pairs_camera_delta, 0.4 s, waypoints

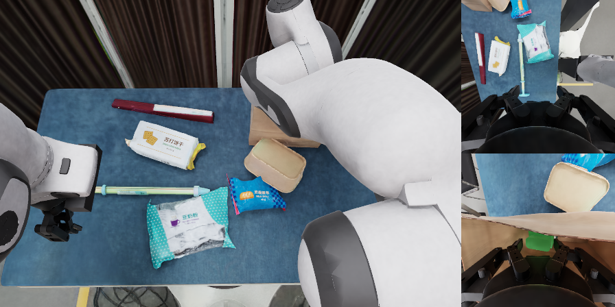R 205 -134 823, 33 41 85, -94 4 35, 71. L -269 88 561, -2 39 92, -1 92 -39, 85. Camera 869, 1 -39 -92

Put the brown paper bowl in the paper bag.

R: position x=-7 y=-36 z=-93 rotation rx=+0.2 ry=-0.8 rz=-0.7 grip=+1
